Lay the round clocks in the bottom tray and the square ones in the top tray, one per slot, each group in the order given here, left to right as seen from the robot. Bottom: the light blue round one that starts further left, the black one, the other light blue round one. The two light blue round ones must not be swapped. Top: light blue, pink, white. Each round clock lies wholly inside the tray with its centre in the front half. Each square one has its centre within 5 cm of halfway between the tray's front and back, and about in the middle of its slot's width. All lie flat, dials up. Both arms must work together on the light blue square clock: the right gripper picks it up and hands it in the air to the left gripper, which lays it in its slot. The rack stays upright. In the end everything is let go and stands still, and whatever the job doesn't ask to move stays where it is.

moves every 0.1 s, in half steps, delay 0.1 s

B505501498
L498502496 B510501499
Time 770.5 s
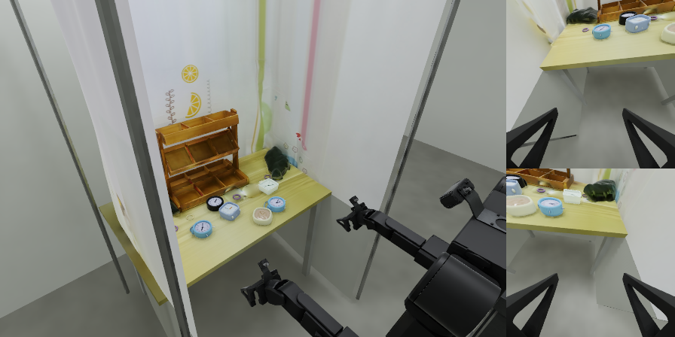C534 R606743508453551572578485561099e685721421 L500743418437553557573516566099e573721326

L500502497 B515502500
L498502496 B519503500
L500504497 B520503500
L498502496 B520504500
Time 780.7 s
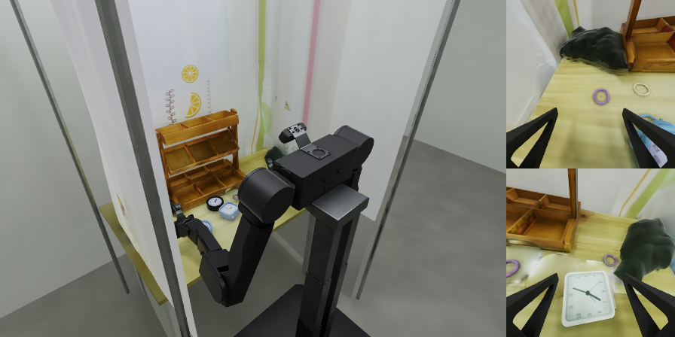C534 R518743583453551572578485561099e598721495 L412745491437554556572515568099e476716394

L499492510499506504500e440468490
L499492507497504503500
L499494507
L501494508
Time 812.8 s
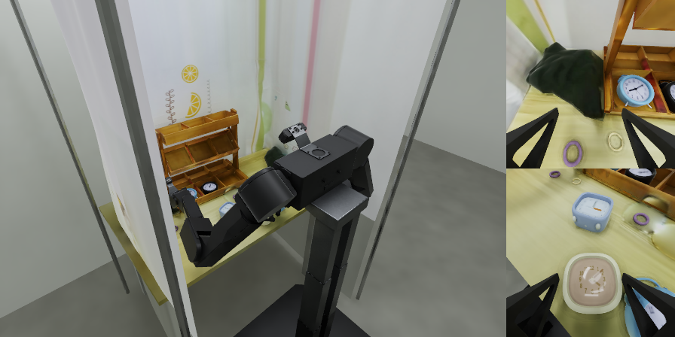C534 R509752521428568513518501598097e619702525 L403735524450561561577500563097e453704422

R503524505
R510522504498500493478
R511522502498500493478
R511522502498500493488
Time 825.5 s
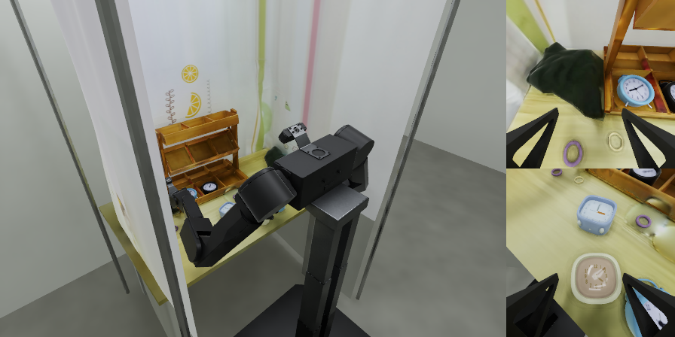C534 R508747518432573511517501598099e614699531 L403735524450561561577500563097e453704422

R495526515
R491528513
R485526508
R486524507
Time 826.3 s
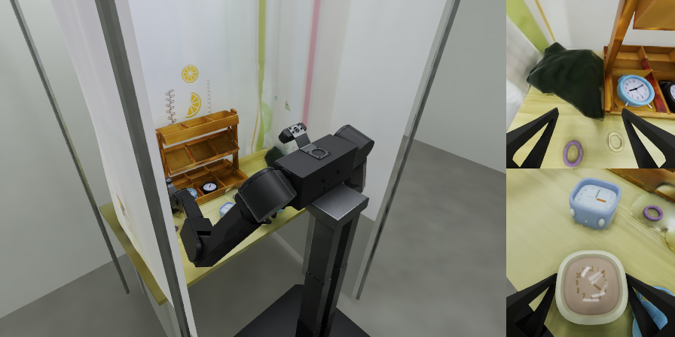C534 R506757520433573511517500599099e611701530 L403735524450561561577500563097e453704422

R495496506
R495496506
R495496506
R495496506
R496498505
hold
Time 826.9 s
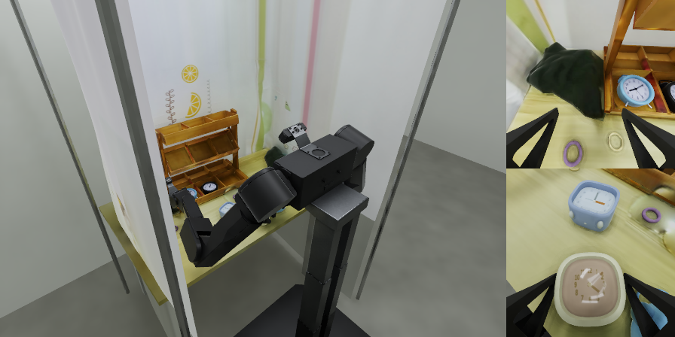C534 R506756521433573512517500599099e611701531 L403735524450561561577500563097e453704422

hold
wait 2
R500500500500500500476
R500500500500500500476
R500500500500500500481
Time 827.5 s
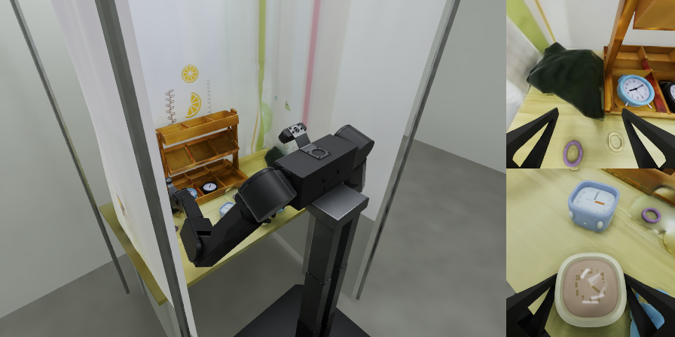C534 R506756521433573512517500599095e610701531 L403735524450561561577500563097e453704422

R500500500500500500481
R500500500500500500481
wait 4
R500478500
R500454500
R497420500
R492392503501500508490
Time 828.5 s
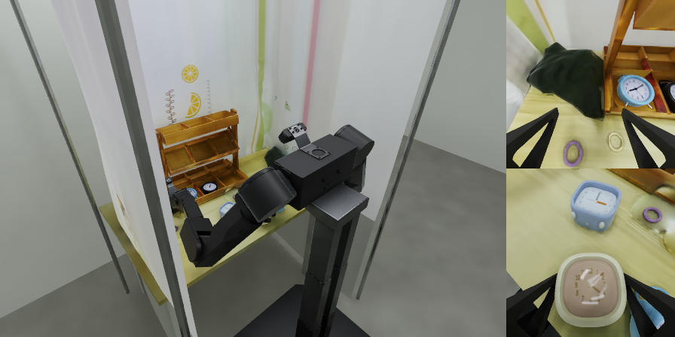C534 R506755520435575511517501599095e610701531 L403735524450561561577500563097e453704422

R479378524507506519490
R468380531509512526490
R458390533511516530490
R450392533512518532490
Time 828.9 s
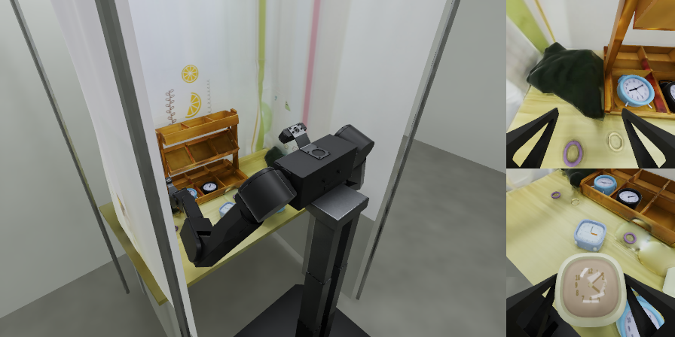C534 R502736522430570515522501598095e610698534 L403735524450561561577500563097e453704422

R440390527511518533490
R438384526512518532490
R441384531513520530490
R438382531513520527490
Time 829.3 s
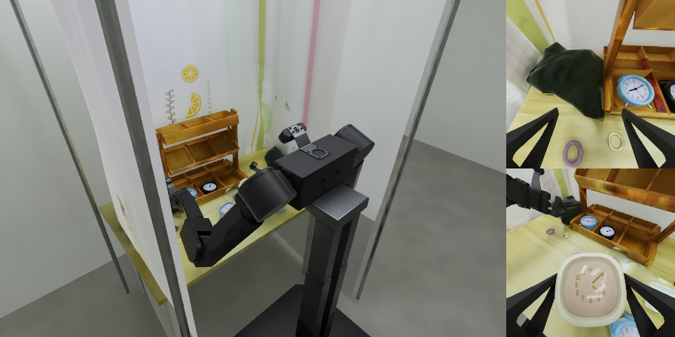C534 R491716531421552533537498593095e601702533 L403735524450561561577500563097e453704422

R440384530513520525490
R440384533512520523490
R443390535511522518490
R445394539512524513490
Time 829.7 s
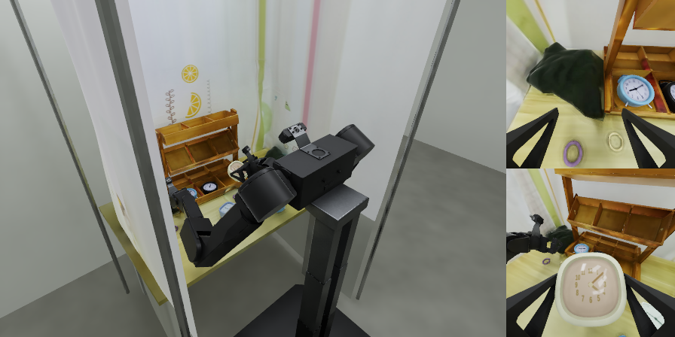C534 R480695536421538548551497586095e585703533 L403735524450561561577500563097e453704422

R442398540509522511490
R443400541508522509490
R445398542508524507490
R445398542506526505490
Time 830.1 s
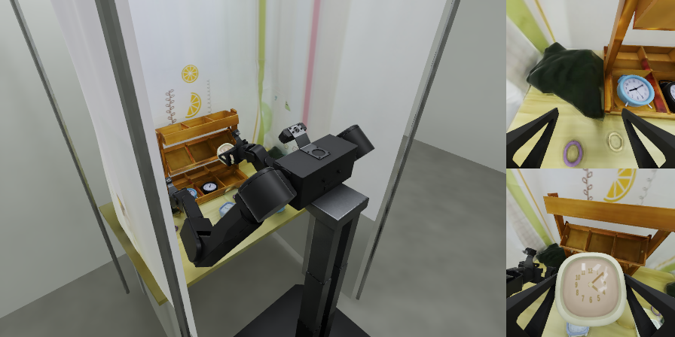C534 R469676543427532561563495577095e565697536 L403735524450561561577500563097e453704422

R443404551503522503490
R440412560498518499490
R445424579495516496490
R444432583492512493490
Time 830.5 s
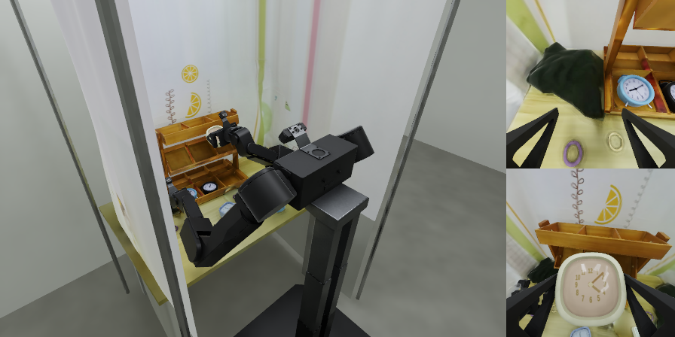C534 R457658552435531570572495569095e547684539 L403735524450561561577500563097e453704422

R445448590489508491490
R446456596487506491490
R449474599487508491490
R450490597485508490490
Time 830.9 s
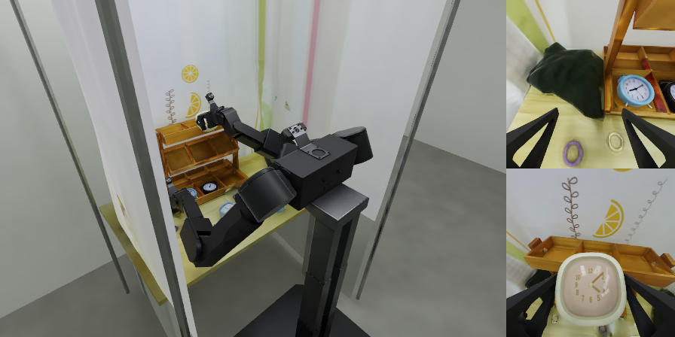C534 R445647567439540568573496568095e537669543 L403735524450561561577500563097e453704422

R451510590484506488490
R455518588484506488490
R463528579482506487490
R468534573482506487490
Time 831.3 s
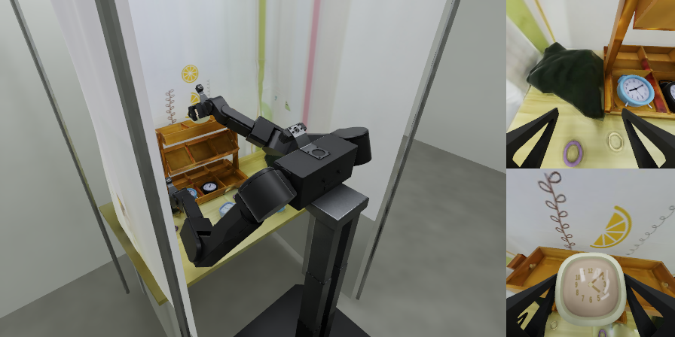C534 R434648582442550564573497568095e530657543 L403735524450561561577500563097e453704422

R480540551484506488490
R494546534486506488490
R500532516491502495490e499484502
R501514508e502490504
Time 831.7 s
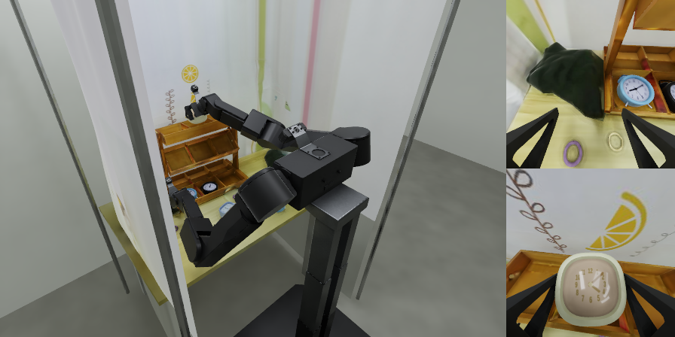C534 R429655590447560559574499567095e525649541 L403735524450561561577500563097e453704422

R506492511
R508486515506502500490
R509492514
R508494512
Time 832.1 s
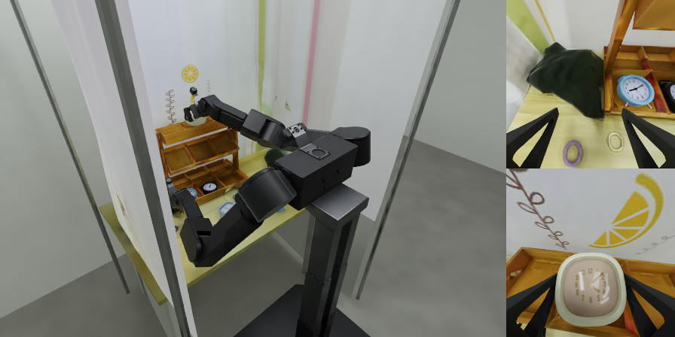C534 R428656589446561558573500568095e525648541 L403735524450561561577500563097e453704422

R508494512
R508494512
R509494514
R509494514
R508496509
R508496509
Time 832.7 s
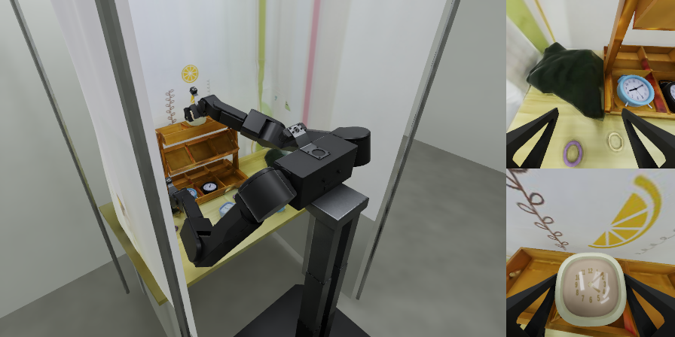C534 R429656589447561558573499568095e525648541 L403735524450561561577500563097e453704422

R506496511
R508496512
R508496509
R508496509
R506496511
R508500512498504499490
R509500514495504496490
R509502511494502495490
R508502512493502496490
R506506508491502495490
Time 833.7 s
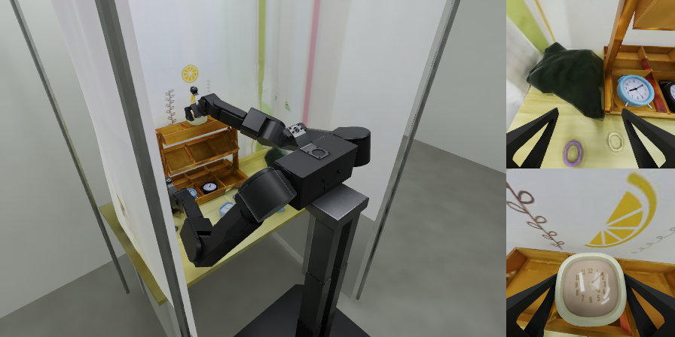C534 R430656591449563558574498567095e525647541 L403735524450561561577500563097e453704422

R506506508490502494490
R502504504490500496490
R500504500490502496490
R500506497491502495490
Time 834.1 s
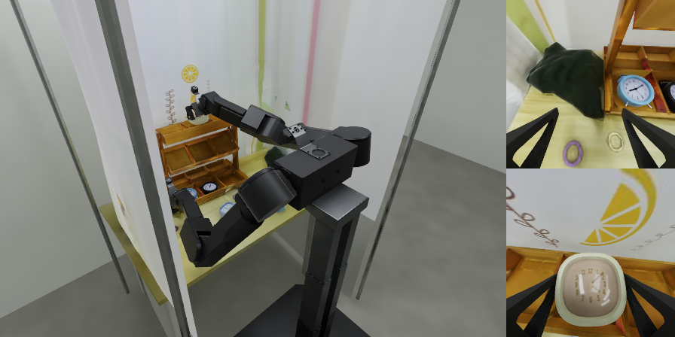C534 R431657593453569555575499566095e524643541 L403735524450561561577500563097e453704422

R497506497491500495490
R497506497490500496490e494470498
R500506500490502496490e494468498
R506510508497502492490
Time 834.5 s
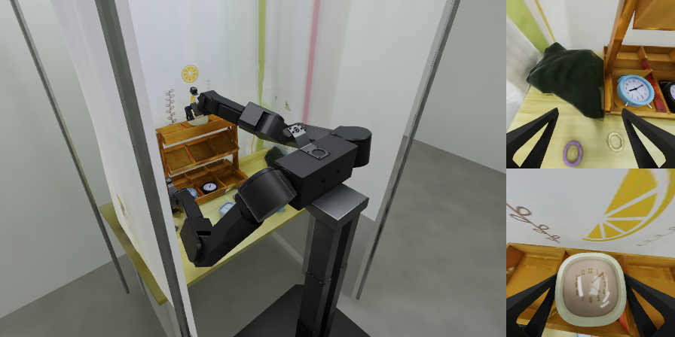C534 R430659591454574549575502566095e523639541 L403735524450561561577500563097e453704422

R506520505494502492490
R500530497490500494490
R495532490491498495490
R498528493493500496490
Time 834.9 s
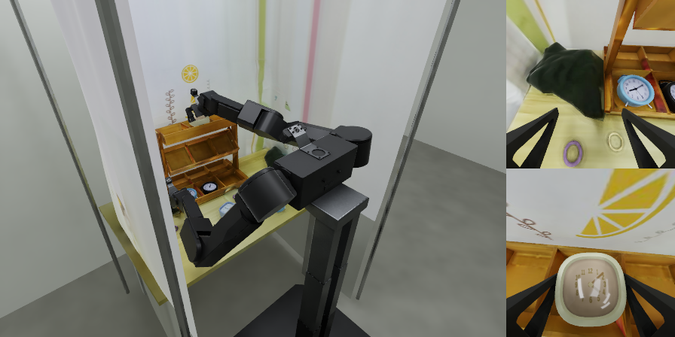C534 R432662593459578547576501566095e522636540 L403735524450561561577500563097e453704422

R500528494494500498490
R500530494493500496490
R501534493491500498490
R504528495491502498490
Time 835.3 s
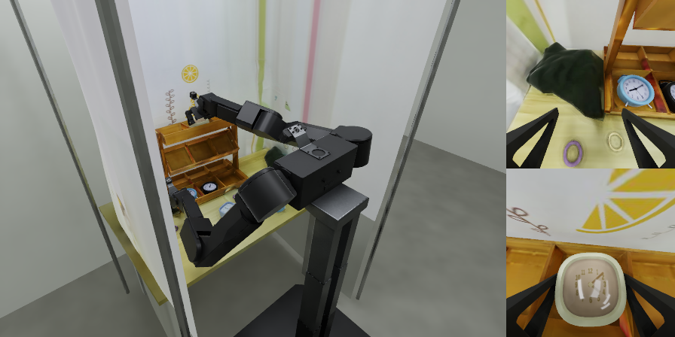C534 R431665592460580545575500566095e521635539 L403735524450561561577500563097e453704422

R503520500e500500500
R504518501
R507520501
R506518502
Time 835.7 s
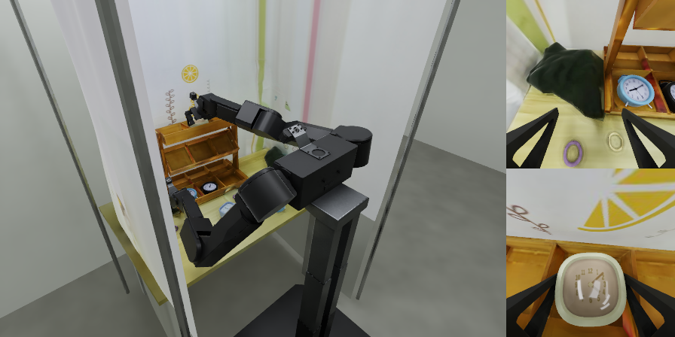C534 R431666592459581543575503566095e520634538 L403735524450561561577500563097e453704422

R504518501
R506518502
R506518502
R506518502
R507518501
R507518501
R504518501
R504518501
R504518501
R504520501500500497514
R506520500498502499506
R507520501497502497505
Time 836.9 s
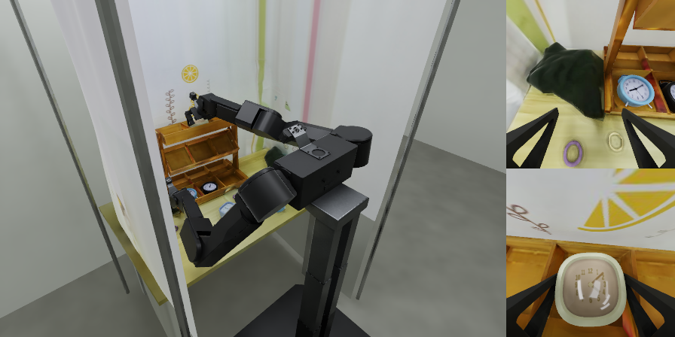C534 R431666592460581543575502566095e520634538 L403735524450561561577500563097e453704422

R506520502
R511498496503500503500
R516480490508502507500
R521472481520496517500
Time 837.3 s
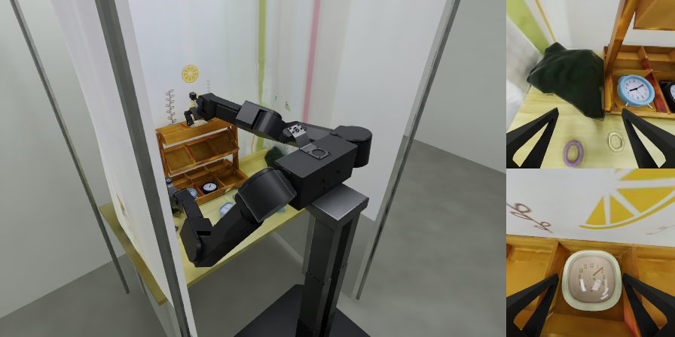C534 R431666590461581543576503565098e520635538 L403735524450561561577500563097e453704422

R529468475526498522500
R533474459530494526500
R530480447532492528500e564584527
R536484441530494529500e562580520
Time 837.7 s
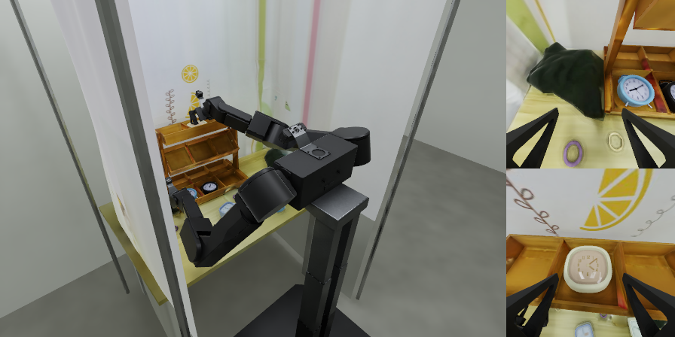C534 R437660585450566556576503565099e531653545 L403735524450561561577500563097e453704422

R544486443532494528500
R557496425527494526500
R573510410523496522500
R581524406518494516500
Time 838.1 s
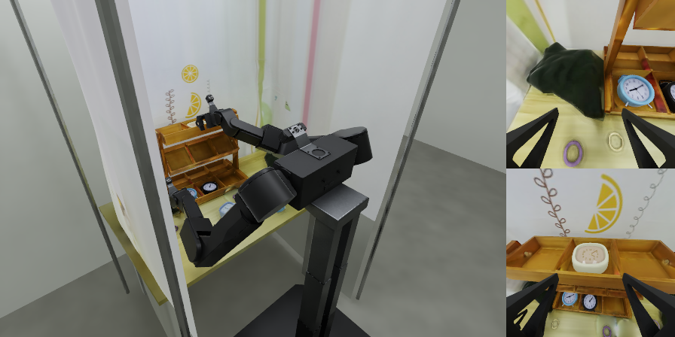C534 R446657574440542568576503565099e542667547 L403735524450561561577500563097e453704422

R585534415515494513500
R588558454509494508500
R588584484502494501500
R593602512
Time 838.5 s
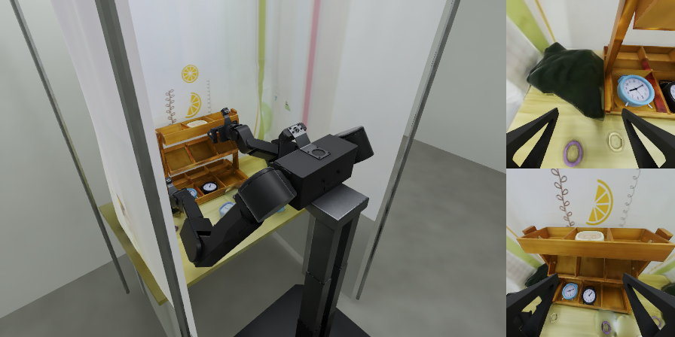C534 R461664561435530570574503567099e555680546 L403735524450561561577500563097e453704422

R591600518498498496500
R588596521494500495500
R590592525494500495500
R588592524492500493500
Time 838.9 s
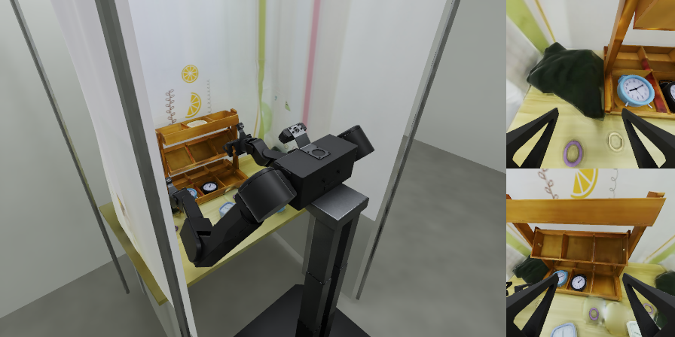C534 R474681564435533569573502568099e572690545 L403735524450561561577500563097e453704422

R592596522491502489500
R591594523491502489500
R588590524491500489500
R592594525489500485500
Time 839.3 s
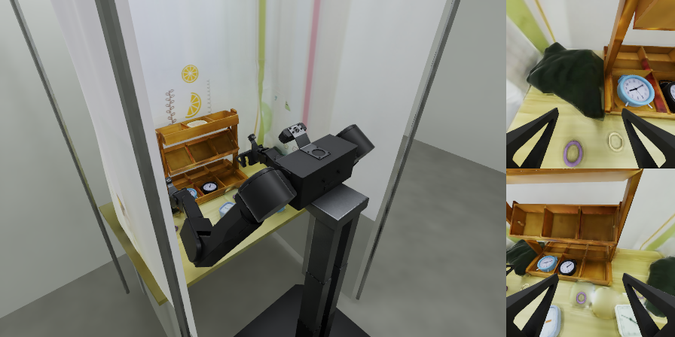C534 R491701568436541565572503569099e593695541 L403735524450561561577500563097e453704422

R592594525488502484500
R593594528486502483500
R593598530483502480500
R599600536483504477500
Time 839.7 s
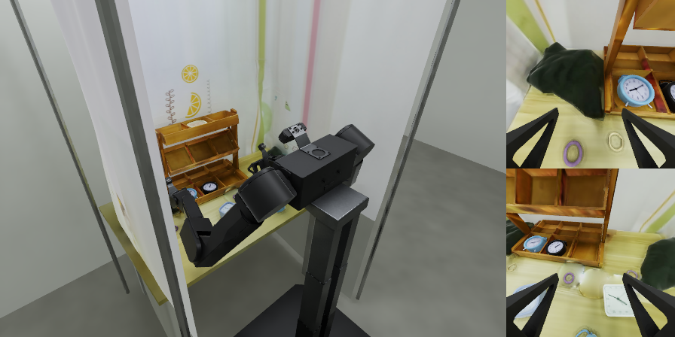C534 R505718570438553559570503571099e608695538 L403735524450561561577500563097e453704422

R598600537484504476500
R586598535487504478500
R576598534487504481500
R548582531492504488500
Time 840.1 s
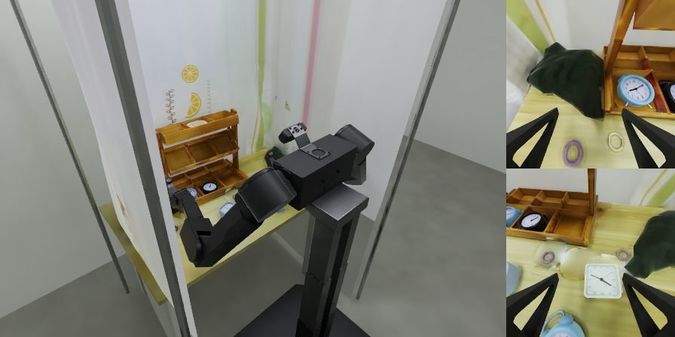C534 R518736575445566551570503572099e617692537 L403735524450561561577500563097e453704422

R528564529498506490500
R512538516500506494500
R503518503
R497506495
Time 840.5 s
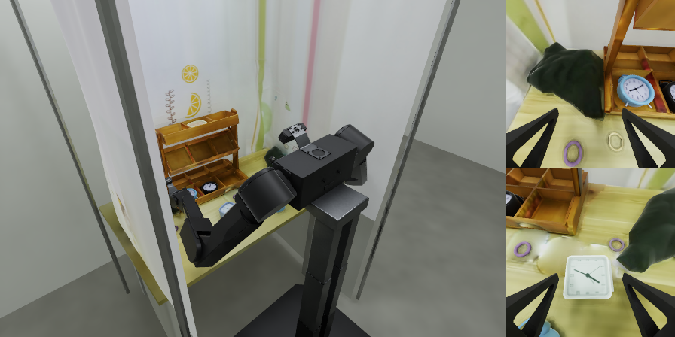C534 R523746580450569552572500569099e618692536 L403735524450561561577500563097e453704422

R500504497
R500504497
R501504496
R501504496
R500504497
R500504497
R500504497
R501504496
R500504497
R500504497
R497512500
R493522502498498499500
R492530503
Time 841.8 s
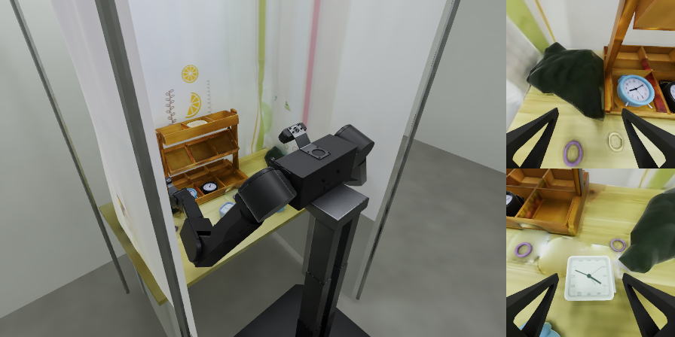C534 R523746579450569552572500569099e617693536 L403735524450561561577500563097e453704422

R493530508
R494532510
R494534510
R495532509
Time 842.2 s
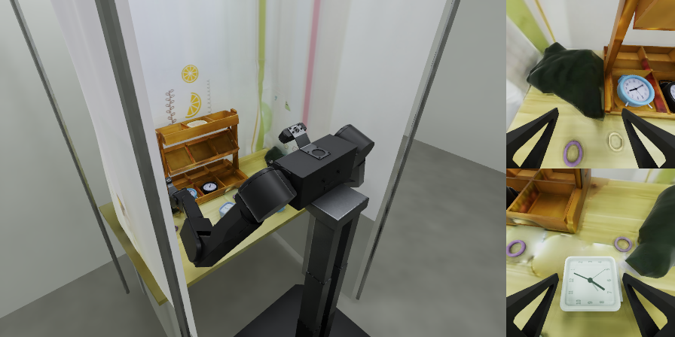C534 R521751580449569551571500570099e615694536 L403735524450561561577500563097e453704422

R496530507
R499520504
R499510502
R499502502500500500463
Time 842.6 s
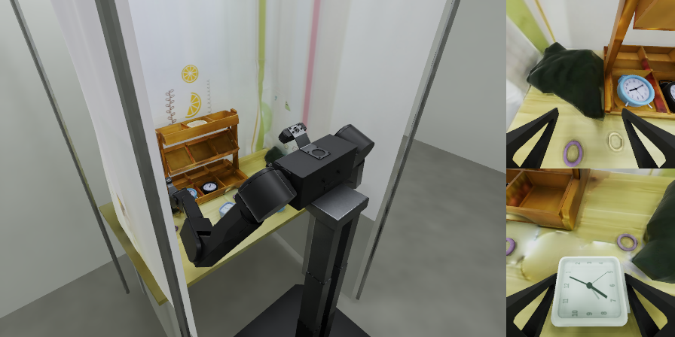C534 R520756582450570551572500570099e612696535 L403735524450561561577500563097e453704422

R499502502499500502463
R500502500499500502476
R501502498500500500478
R501502498500500500478
